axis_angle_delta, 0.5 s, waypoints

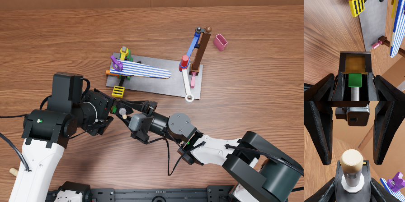R 253 110 189, 42 91 1, 76 -35 55, 40. L 243 136 219, 35 -48 -80, 76 -36 55, 50. Camera 27 32 912, 33 -1 -95, -2 -100 0

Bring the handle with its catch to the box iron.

right gripper: 0.0
left position: -1.2 1.5 2.4; rotation: 0.02 -0.91 -0.40 0.4; gripper: 5.1
